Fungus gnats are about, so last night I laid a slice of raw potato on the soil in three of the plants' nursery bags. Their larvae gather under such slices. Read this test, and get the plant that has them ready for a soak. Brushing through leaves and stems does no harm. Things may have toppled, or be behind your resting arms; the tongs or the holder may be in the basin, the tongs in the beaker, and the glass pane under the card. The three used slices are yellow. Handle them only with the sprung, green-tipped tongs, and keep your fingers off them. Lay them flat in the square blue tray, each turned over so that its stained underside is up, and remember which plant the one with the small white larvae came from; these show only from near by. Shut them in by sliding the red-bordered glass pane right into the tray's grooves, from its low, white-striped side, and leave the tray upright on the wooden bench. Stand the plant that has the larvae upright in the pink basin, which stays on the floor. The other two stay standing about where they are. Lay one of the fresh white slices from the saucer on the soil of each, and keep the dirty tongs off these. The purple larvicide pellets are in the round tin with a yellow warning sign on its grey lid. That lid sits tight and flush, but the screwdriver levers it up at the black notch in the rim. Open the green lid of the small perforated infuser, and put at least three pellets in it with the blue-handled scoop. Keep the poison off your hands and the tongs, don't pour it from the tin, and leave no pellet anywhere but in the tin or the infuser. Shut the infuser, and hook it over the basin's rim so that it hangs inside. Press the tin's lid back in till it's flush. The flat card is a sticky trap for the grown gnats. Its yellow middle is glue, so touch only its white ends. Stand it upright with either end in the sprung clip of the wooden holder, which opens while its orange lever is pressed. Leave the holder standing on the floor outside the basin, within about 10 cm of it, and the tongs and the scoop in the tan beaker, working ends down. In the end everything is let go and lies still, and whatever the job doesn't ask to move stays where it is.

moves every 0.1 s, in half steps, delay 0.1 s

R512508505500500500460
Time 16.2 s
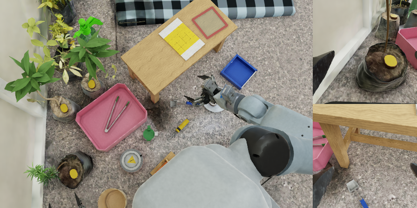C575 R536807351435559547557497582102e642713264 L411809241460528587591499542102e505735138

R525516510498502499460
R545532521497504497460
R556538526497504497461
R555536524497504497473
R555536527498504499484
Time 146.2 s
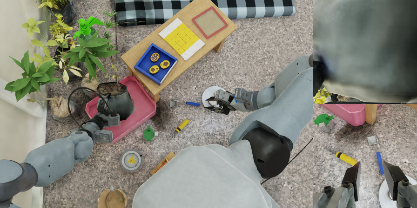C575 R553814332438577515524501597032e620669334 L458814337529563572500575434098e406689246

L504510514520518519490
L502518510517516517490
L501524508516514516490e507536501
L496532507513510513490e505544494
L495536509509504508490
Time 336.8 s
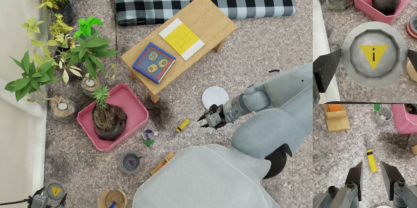C575 R546815312445583488449479584026e631673322 L410794246516577562597501475085e417667143

R541506531484532497500e496486502
R543508530484530497500e495486503
R538508529487526497500
R526506522490518497500
R522504518493514496500
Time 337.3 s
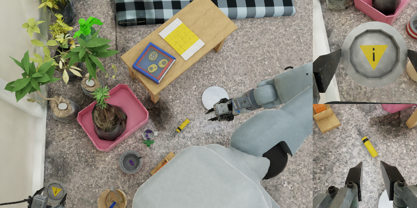C575 R555816319444582491473492596026e631670322 L410794246516577562597501475085e417667143

R517502517493514499500
R517502514494514501500
R517504511496512499500
R516504508494510498500
R515502510496508499500
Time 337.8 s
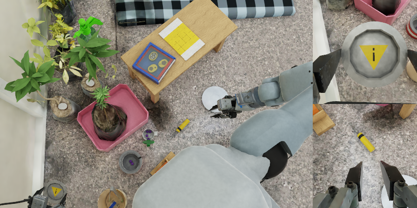C575 R558816322443582493485498599026e631669321 L410794246516577562597501475085e417667143

R514502511496510499500
R512504507496508499500
R509504502
R506502499
hold
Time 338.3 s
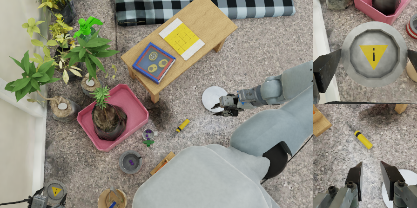C575 R560816324443582494490500600026e631669321 L410794246516577562597501475085e417668143

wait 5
L504508514500504500490
L510516529499508502490
L517524548496512505490
L521530559495516506490
L523528563496518505490
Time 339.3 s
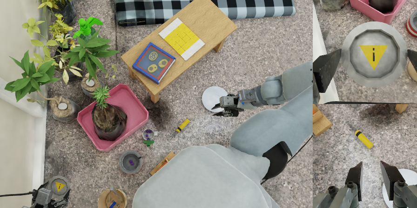C575 R560817324443582494490501600026e631669321 L414800253519579558594502467085e414678145

L524530559496518505490
L527534556496518505490
L531538557496520505490
L518524538497512503490
L520524535497512503490
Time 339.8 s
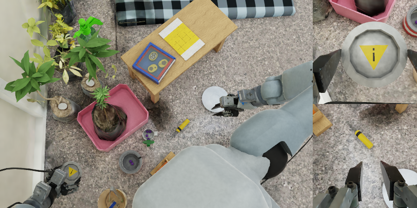C575 R560817324443582494490501600026e631669321 L422808266525582551588503452085e411696153

L530534535493520505490
L547540544495524503490
L546542535495522503490
L550546528495522503490
L551544523496522502490e505560541
